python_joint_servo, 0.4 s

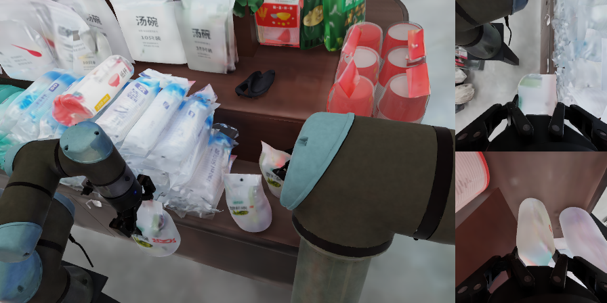R joints 89 -62 122 -162 -47 -72, 540 -75 165, 16 69 -71, -97 22 0, 76. L joints 21 -121 136 -106 -91 21, 214 188 288, 0 1 -100, 100 0 0, 71. Camera -16 -232 980, 54 32 -78, 33 -93 -16
right.servo_j([1.554, -1.081, 2.121, -2.836, -0.812, -1.262])
right.gripper.move(0.076)
left.servo_j([0.360, -2.104, 2.382, -1.853, -1.580, 0.371])
left.gripper.move(0.071)

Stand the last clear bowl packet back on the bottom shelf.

right.servo_j([1.554, -1.068, 2.119, -2.844, -0.812, -1.262])
right.gripper.move(0.040)
left.servo_j([0.358, -2.096, 2.379, -1.857, -1.581, 0.369])
left.gripper.move(0.035)
